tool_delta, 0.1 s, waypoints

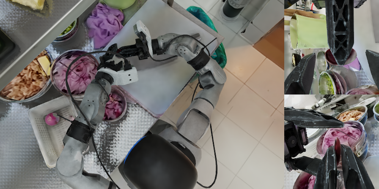R -77 690 296, -98 6 -16, -11 51 86, 6. L -79 689 291, 27 44 86, 12 87 -48, 63. Camera 870, 0 97 22, 100 0 0

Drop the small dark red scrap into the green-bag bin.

R500503476500500499494 L498503476500500500501
